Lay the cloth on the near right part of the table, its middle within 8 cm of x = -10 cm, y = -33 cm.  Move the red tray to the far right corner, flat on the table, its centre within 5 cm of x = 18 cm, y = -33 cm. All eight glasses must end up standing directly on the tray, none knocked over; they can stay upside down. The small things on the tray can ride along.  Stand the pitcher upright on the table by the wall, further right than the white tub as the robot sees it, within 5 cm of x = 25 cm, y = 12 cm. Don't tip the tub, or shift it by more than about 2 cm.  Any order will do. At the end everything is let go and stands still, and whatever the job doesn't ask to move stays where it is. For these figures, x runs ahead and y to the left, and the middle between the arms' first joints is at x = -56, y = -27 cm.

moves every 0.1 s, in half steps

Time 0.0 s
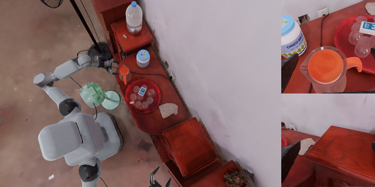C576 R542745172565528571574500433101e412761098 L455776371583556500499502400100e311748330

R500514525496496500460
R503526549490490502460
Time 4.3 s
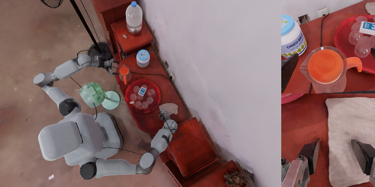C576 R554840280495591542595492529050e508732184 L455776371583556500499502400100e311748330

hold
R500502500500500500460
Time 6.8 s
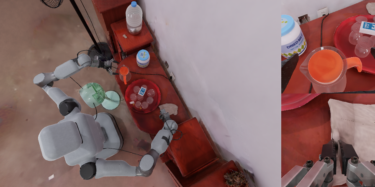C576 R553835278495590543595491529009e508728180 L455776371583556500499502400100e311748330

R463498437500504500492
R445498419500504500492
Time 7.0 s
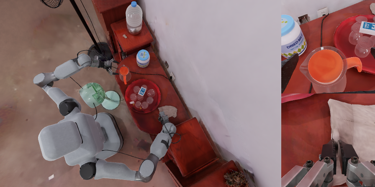C576 R550835272497590543596491526009e507726172 L455776371583556500499502400100e311748330

R420500420499508502492
R405502432499510502492
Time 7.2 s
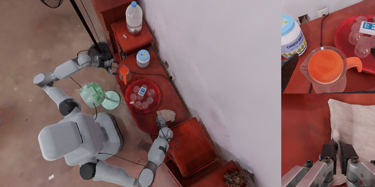C576 R543834264499590543597490522009e505724161 L455776371583556500499502400100e311748330

R385504453499510502492
R381506464499512502492
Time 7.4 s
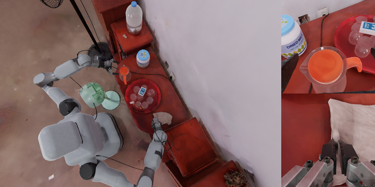C576 R533835259502591542598490517009e503723152 L455776371583556500499502400100e311748330

R374506481501514503492
R376506491501516503492
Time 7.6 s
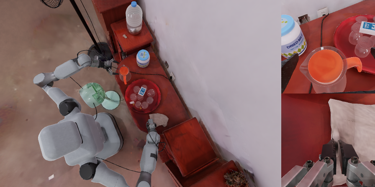C576 R523835257505591542599490510009e501724147 L455776371583556500499502400100e311748330

R377510501501516503492e491498482
R382512505501516503492e500494500
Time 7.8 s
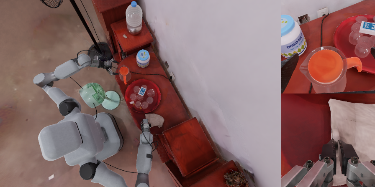C576 R512836258508590543600490503009e500724145 L455776371583556500499502400100e311748330

R410514500499512502492
R428514498498508504492
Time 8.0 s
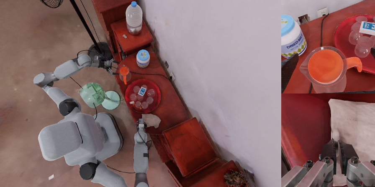C576 R504837258509590542600491498009e500724145 L455776371583556500499502400100e311748330

R446514499499508502492e508490520
R453512503500506500492e510480528
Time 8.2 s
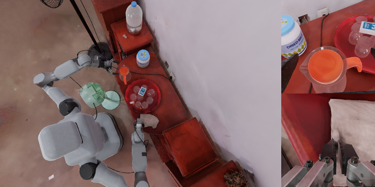C576 R499838259510590542599491495009e501724147 L455776371583556500499502400100e311748330

R473510495
R489506494
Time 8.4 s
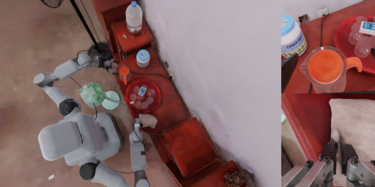C576 R497839258510590542599491495009e502723149 L455776371583556500499502400100e311748330

hold
hold
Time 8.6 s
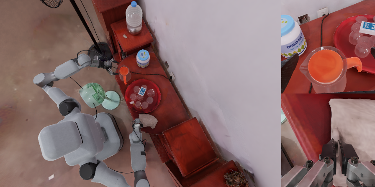C576 R497839258510590542599491495009e502723149 L455776371583556500499502400100e311748330

hold
R501500498500500500522 L502504496499492502464
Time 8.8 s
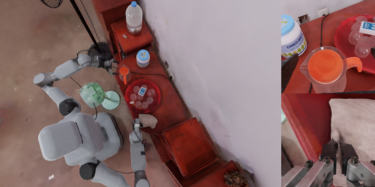C576 R497839258510590541599491495010e502723149 L455776371583556501500502400096e311748329

R501500498500500500522 L504506493498484504464
R503476499504508500538e495472497 L507510479495472504473
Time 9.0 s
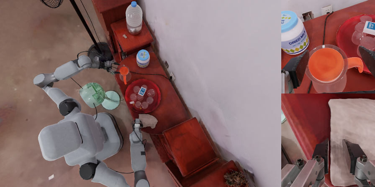C576 R497838258511590542599491493029e501722148 L455777371582557508509501400070e311749329

R503454499509516500526e489464483 L510514473494462503491e488488489
R514418482517528498516 L513518459493456505500e496474503
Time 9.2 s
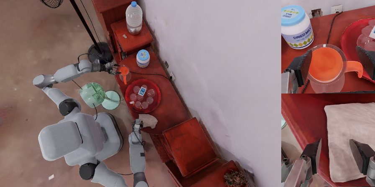C576 R498833257514588545599491485047e499719145 L456778370579558519525498403065e310748328

R521396468524540497505 L509528457492452511500
R537390447527544496500 L512528452492450511500
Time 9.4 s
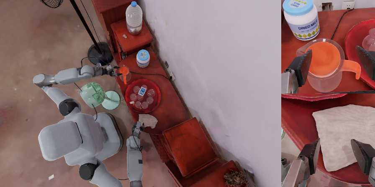C576 R502822253523584549595492469049e492718133 L457781367573561531542496409065e312746331

R544398433529542497500e397508364 L514524453493448510500e569454584
R555410421527542496500e381524369 L513526450492444511500e606430612
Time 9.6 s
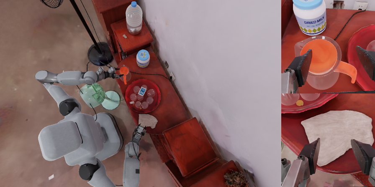C576 R506814247530580552591494458049e485719122 L458781366567563540554495416065e316744336

R556418419524542497500 L509534448490444515500e650418627
R544436437520532497500 L508536450490444515500e687410621
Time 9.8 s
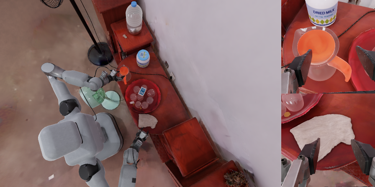C576 R513805237540574554582498442049e470724109 L458785361551568553576495435065e335734351

R532454456514522499500 L513530455492450511500
R513478480507510499500 L516526461493452510500
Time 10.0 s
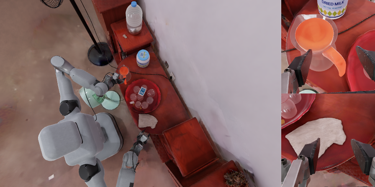C576 R515802234543572554578500438049e464727104 L459787358541571558584495446065e350728358

R505488496 L515524467493450510500e725306501
R501496503 L507510486499450511500e699310465
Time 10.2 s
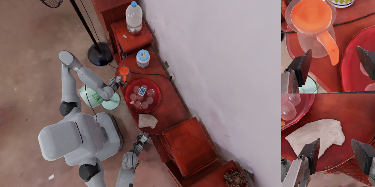C576 R516801233544571554577500437049e462728103 L460792351524576560594496467065e377707359

L510496503504454509500
L512504495499466506500
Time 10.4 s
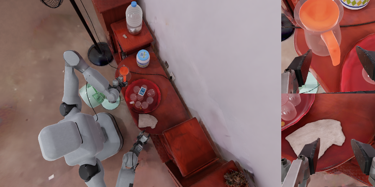C576 R516801233544571555577500437049e462728103 L461792351512577563598500482065e391696355

L512504495498478504500
L504502497499488502500
